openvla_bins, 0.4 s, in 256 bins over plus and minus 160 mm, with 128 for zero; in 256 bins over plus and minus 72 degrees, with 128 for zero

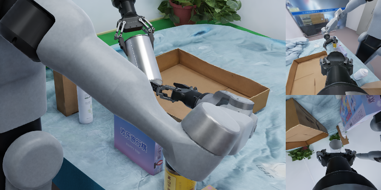R 52 -34 1284, -60 -34 72, -76 -2 -65, 101. L -9 -132 1349, 26 91 -33, -95 20 -23, 82. Camera 809, 0 -87 -50

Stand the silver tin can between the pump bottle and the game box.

101 113 159 128 128 128 255 128 128 128 128 128 128 101
